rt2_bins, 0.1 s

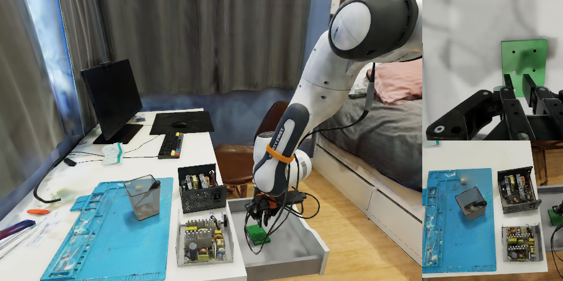R 530 15 -84, -1 -1 -100, 24 97 -1, 15. Camera -1 456 535, 83 -38 -40, -43 -90 -2

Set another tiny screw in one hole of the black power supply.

0 128 128 125 128 128 128 211
